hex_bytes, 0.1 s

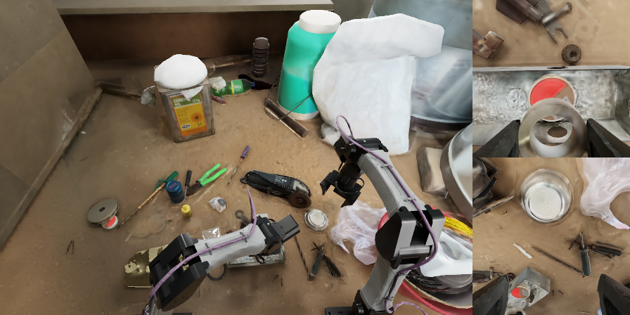R 341 715 411, -8 99 -8, 72 0 -69, 65. L 83 820 284, 0 96 28, 100 -3 8, 46. Camera 916, 0 77 64, 100 1 0

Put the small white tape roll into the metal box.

8008008008008008004797F782D83E8008008008E0
